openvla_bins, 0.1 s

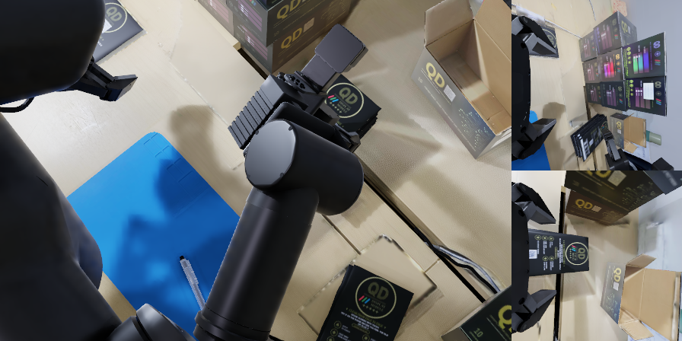R 101 -82 988, 40 -8 91, 69 68 -25, 107. L -193 -172 984, 68 -19 71, 52 80 -29, 107. Camera 1001, 0 -35 -93

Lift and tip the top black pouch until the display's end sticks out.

128 127 129 128 128 128 255 128 128 128 128 128 128 255
